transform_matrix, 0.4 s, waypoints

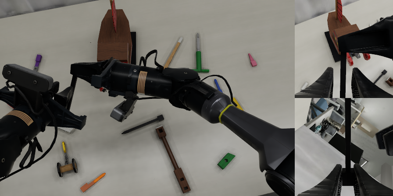R 374 120 281, 36 93 -12, -48 29 83, 14. L 325 155 301, 66 -36 -65, -48 -88 0, 23. Camera 76 18 904, 33 -4 -94, -13 -99 0
right matrix: -0.803 -0.476 0.358 0.374 0.241 0.291 0.926 0.120 -0.546 0.830 -0.119 0.281; gripper: 0.014
left matrix: 0.577 -0.477 0.663 0.325 -0.310 -0.879 -0.363 0.155 0.756 0.004 -0.655 0.301; gripper: 0.023

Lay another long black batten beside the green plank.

right matrix: -0.796 -0.492 0.353 0.373 0.244 0.273 0.931 0.122 -0.554 0.827 -0.097 0.292; gripper: 0.000
left matrix: 0.576 -0.479 0.663 0.328 -0.311 -0.878 -0.364 0.153 0.756 0.003 -0.654 0.298; gripper: 0.022
